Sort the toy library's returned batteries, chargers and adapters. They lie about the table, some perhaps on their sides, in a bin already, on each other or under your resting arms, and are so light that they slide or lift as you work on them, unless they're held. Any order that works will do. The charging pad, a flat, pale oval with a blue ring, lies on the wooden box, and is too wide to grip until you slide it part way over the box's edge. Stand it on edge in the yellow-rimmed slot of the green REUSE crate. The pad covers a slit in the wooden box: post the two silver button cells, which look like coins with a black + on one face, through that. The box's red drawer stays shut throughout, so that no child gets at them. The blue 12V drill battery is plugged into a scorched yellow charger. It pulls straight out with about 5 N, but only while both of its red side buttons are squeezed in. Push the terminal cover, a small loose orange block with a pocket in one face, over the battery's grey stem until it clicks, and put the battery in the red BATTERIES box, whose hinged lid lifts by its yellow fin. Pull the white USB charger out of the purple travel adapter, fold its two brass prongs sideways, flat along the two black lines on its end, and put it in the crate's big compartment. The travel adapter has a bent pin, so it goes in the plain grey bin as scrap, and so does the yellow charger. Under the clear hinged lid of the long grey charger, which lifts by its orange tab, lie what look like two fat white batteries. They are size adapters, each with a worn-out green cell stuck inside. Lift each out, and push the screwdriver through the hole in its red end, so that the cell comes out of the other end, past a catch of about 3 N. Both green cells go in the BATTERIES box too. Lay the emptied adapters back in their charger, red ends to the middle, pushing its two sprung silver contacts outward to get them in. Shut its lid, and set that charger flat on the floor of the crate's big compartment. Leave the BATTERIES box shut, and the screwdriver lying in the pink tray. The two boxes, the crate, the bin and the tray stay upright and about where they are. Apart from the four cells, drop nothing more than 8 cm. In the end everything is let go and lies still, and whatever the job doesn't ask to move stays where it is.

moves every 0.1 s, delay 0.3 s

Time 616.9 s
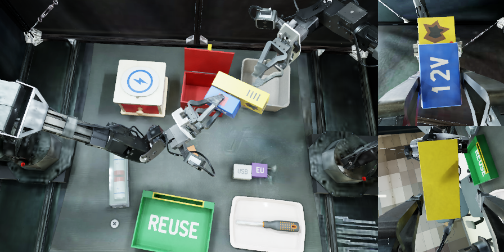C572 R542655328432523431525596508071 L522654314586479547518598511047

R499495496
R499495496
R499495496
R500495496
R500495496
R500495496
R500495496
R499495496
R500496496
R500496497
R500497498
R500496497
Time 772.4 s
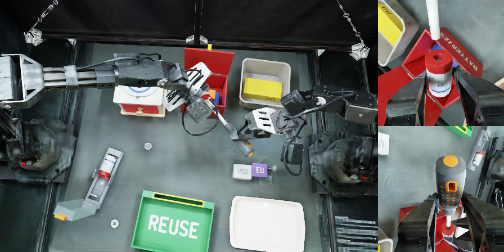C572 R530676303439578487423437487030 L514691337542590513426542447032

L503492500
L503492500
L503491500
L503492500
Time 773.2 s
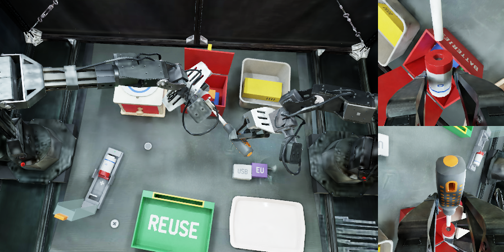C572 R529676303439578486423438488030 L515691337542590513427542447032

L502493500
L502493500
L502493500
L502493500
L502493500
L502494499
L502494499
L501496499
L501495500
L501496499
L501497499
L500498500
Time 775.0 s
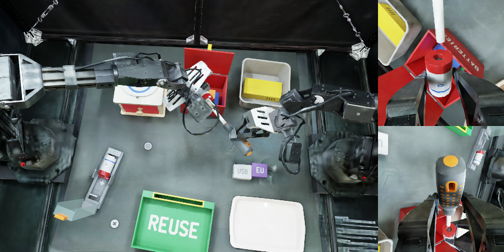C572 R529676304439578487423437488030 L515690337543589513427543446032

R500507501
R502507498
R503507496
R503507496
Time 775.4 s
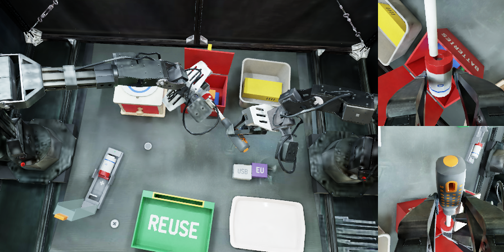C572 R527676306436577492424436488030 L515690337543589513427543446032

R503506496
R503506496
R503506496
R503506496
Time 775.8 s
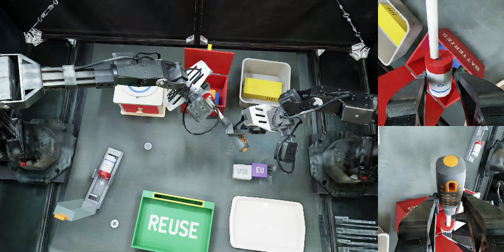C572 R527676306436577493424436488030 L515690337544589513428543446032

R503506496
R504505496
R503505497
R502502498
R501502498
R501501498
R501501498
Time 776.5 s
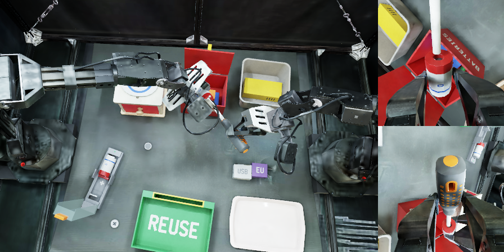C572 R528677306437577493424437488030 L515690337544589513428544446032

hold
hold
R501501499
R501501499
hold
R501501499
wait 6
R499500499
R498499498
R498499500
R498500502
R497499504
R496500505
R495499507
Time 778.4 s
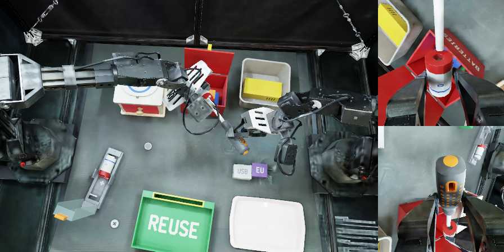C572 R528678305438578492423437488030 L515690337544589513428544446032

R494498509
R494497511
R494496511
R495495509
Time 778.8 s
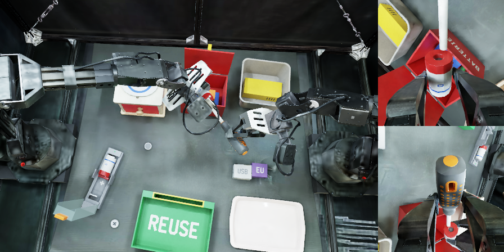C572 R527679305439578491423438487030 L515690337544589513428544446032

R495494507
R496495506
R496495506
R497494506
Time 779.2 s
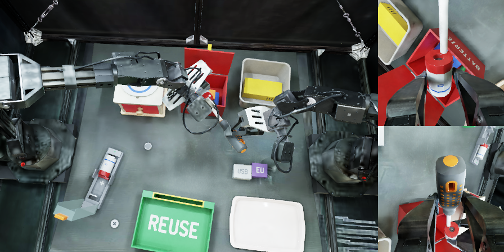C572 R527680306439578491423438487030 L515690338544589513428544446032

R497494506
R497494506
R497494506
R497494506
R497494506
R497494506
R497495506
R498497505
R498497504 L501500498
R498497504 L501501498
R498497504 L500500498
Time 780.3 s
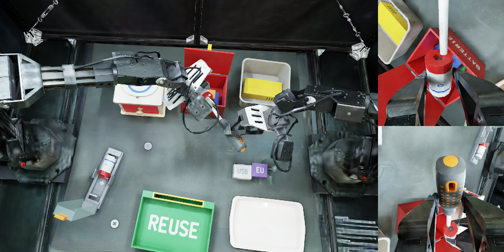C572 R526679307438578491423438488030 L515690338544589514428544446032

R498497504 L501500498
R498497504 L500500498
R498498504 L500500498
R499499503 L500500498
R499499503 L501499497
R499499503 L501500497
R499499503 L501501497
R500500503 L501500498
R499499503 L501499498
R501498500 L501500498
R503497497 L500500498
R504496495 L501499498
R505496493 L501500497
R505497494 L501500497
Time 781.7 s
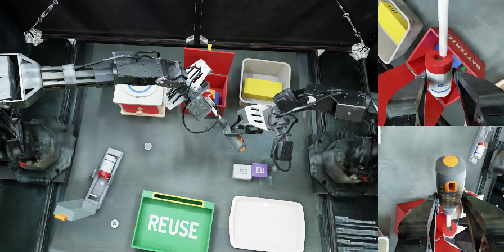C572 R526679307438578492423437488030 L515690338544589514428544446032

R505498494
R504500495
R503501496
R502501497
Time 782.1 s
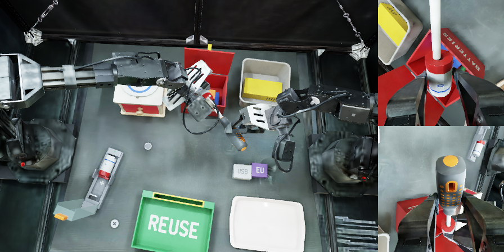C572 R527677307437577493424437488030 L515690338544589513428544446032

R502502498
R501502500
R500503501
R499504503
R498504504
R498503504
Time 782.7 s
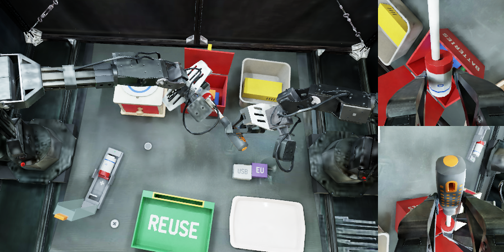C572 R527677307437577493424437487030 L515690337544589513428544446032

R499501502
hold
hold
hold
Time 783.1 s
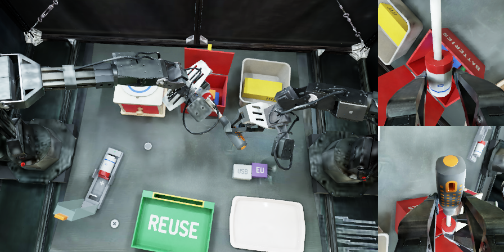C572 R526678308437578492423437487030 L515690338544589513428544447032

R497503505
R495504510
R493505514
R492505514
R493506514
R493505513
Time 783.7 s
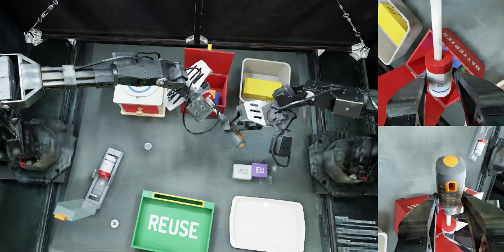C572 R525678310438578492423437487030 L515690338544589513428544446032

R493504512
R494504510
R495504509
R497502505
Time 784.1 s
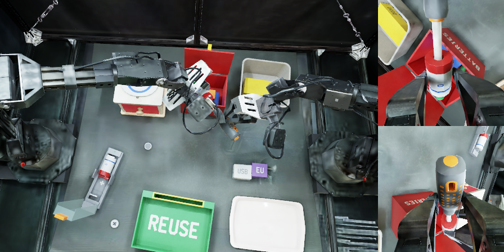C572 R522680315438578492423437487030 L515690338544589513428544446032

R498502504
R498502505
R497502506
R497503507
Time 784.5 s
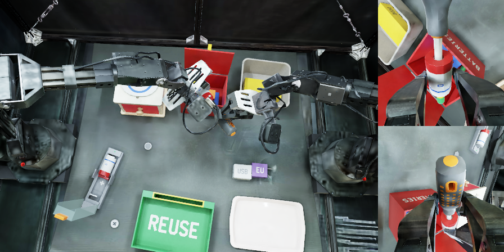C572 R521681318438578492423437487030 L515690338544589513428544446032

R498501503
hold
hold
hold
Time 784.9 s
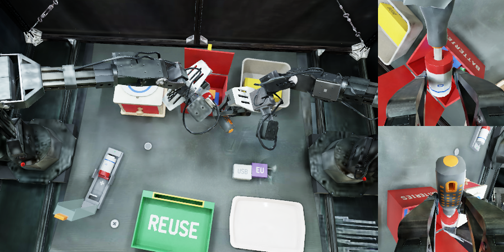C572 R520682321437578493423437488030 L515690338544589513428544446032

hold
hold
R507497489
R513493479 L500500501
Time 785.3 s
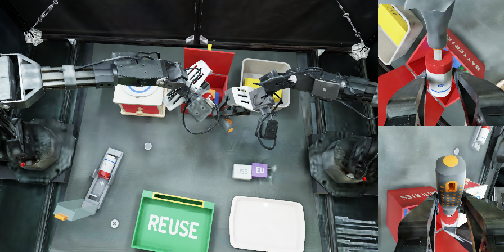C572 R520682321437578493423437488030 L515690338544589513428544446032

R517489470 L499500501
R520490467 L498501502
R520489465 L498500503
R520490465 L498502502
R519490465 L498501503
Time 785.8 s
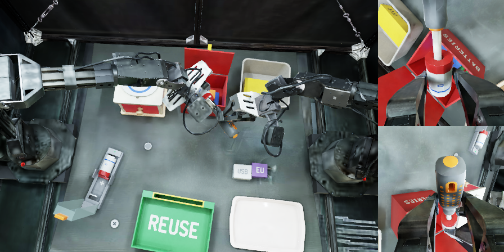C572 R523679315437578493423437489030 L515689337544589513428544447032

R519491465 L498501504
R522502465505495498490 L498501504
R524513464509491496490 L498502504
R519516472509491497490 L497502504
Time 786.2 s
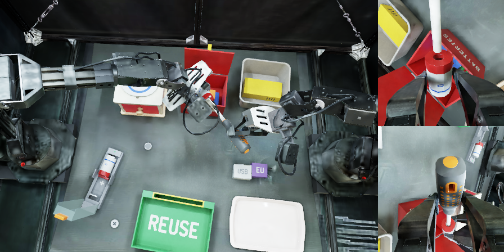C572 R528675304437577493423437490030 L515689337544589513428544447032

R519519474510490496490 L498493505501500498490
R520521474512490495490 L498485504501500497490
R519520475511490496490 L498483503501500497490
R519521473511488496490 L497490503492483495490
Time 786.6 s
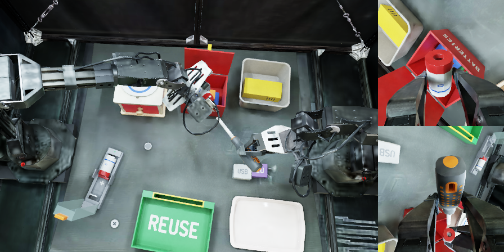C572 R535677293440580495422441479030 L515689337544589513428544447032

R520523474512488495490 L498496504482468493490
R519521475511489495490 L499498504482468493490
R520523475512489495490 L499499504481466493490
R522526475513488494490 L500498504478462492490
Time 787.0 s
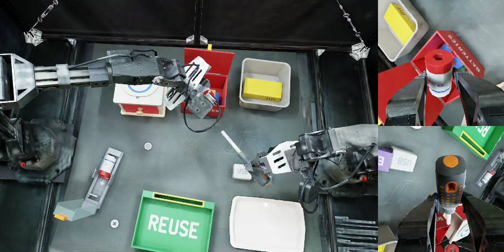C572 R539683285445583498422447466030 L515685337547587513433545441032

R520524477512489495490 L500498504481467493490
R520525476513488495490 L491500497489477497490
R521526475514488494490 L482503488494484500490
R520523477512489494490 L479504484497489502490
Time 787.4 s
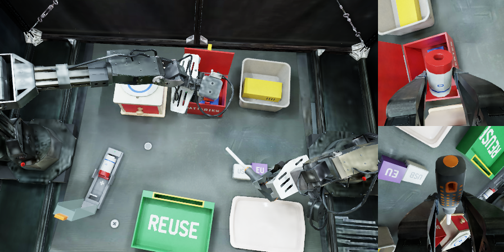C572 R545690274450587502424458450030 L515685339549587511477525406032

R520522478512489495490 L475507479497490503490
R520523478512489495490 L470510478496488504490
R519522477512488495490 L470509479496487504490
R519521477512488495490 L469509477496487504490
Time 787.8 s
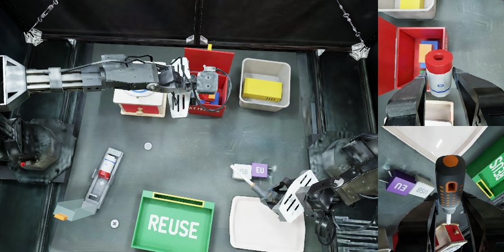C572 R551697264456589508428470437030 L509685336547587513498515401032

R519520475512488496490 L467510476496487504490
R517518476512489497490 L469510477497488504490
R517519476511489497490 L468511478497487504490
R516521477511489496490 L467512476496486505490
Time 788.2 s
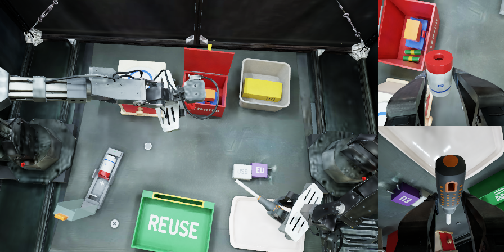C572 R558705256461591515434484426030 L499687328541590515516509402032

R516521478510490496490 L469512478496488505490
R510523485507493498490 L468512478496488505490
R506525493504495500490 L466513477496486505490
R503525497502496500490 L468512478497487505490
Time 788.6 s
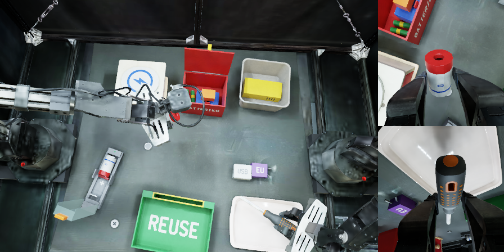C572 R563713247464591522442497418030 L488690320536592515533503406032

R503522499501497500490 L468513478497488506490
R504520502502497500490 L467513478497487506490
R504517503502497500490 L468513479497487505490
R504511503502497500490 L467513478497487505490
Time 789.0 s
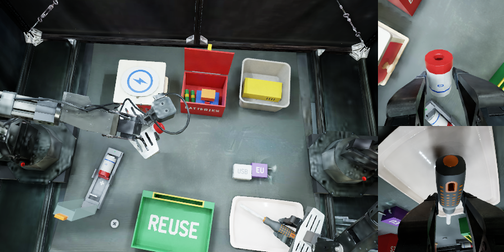C572 R564720243465590524444500417030 L477692312530594515549498413032

R505506504502497500490 L466514477496487506490
R505504504502497500490 L467514479497488506490
R505503504502497500490 L467514478497487506490
R505503504502497499490 L465514478496486506490
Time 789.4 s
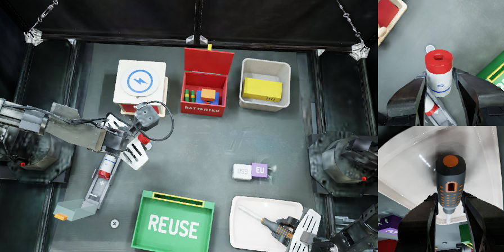C572 R564725243464590524444500417030 L467695304524596514564495423032

R505503503502497499490 L467513479497487506490
R505503503502497500490 L466514479497487506490
R504503504502497500490 L465515478497487506490
R504502503502497500490 L467514480497488506490
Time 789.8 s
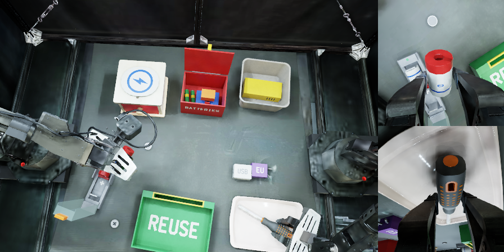C572 R564725243464590524444500417030 L457697296519598511575492435032

R505502504502497500490 L468515482497488506490
R504502504502497500490 L470515485498489506490
R504502503502498500490 L474514487499491506490
R504502504502497499490 L478513490500493506490
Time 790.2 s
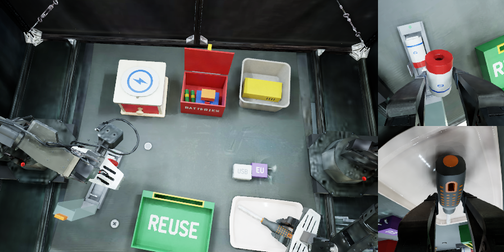C572 R564725243464590524445500417030 L445700287513599506587491451032

R505502504502498499490 L483511495501495505490
R504502504502497500490 L488514499502497504490
R504502503502497500490 L491516501502498504490
R504502504502497500490 L492517502502499504490
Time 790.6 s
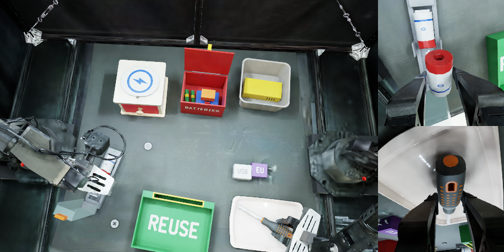C572 R564725243464590524445500417030 L438702281510599503592492461032

R504502504502497500490 L492518503502499504490
R504502504502498500490 L492518503503500504490
R505502504502498500490 L492518503503500504490
R504502503502497500490 L492518503503500504490
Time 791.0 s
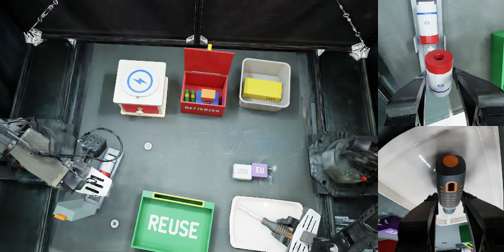C572 R564725243464590524445500417030 L436705280509600501593492464032

R504502503502497500490 L492515505504500504490
R504502504502497500490 L493512505503500504490
R504502503502497500490 L494510506504500504490
R505502503502497500490 L494510506504500504490
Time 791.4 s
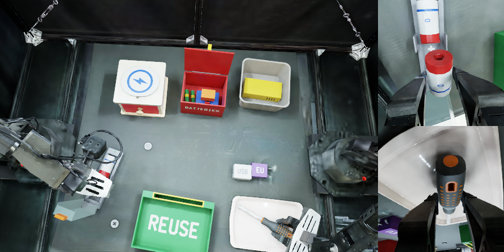C572 R564725243464590524445500417030 L435708279509600501593491465032

R505502503502497499490 L494509506504500504490
R504502503502497500490 L494509505503501504490
R504502503502498500490 L494509506503500504490
R504502503502498500490 L494509506503500504490
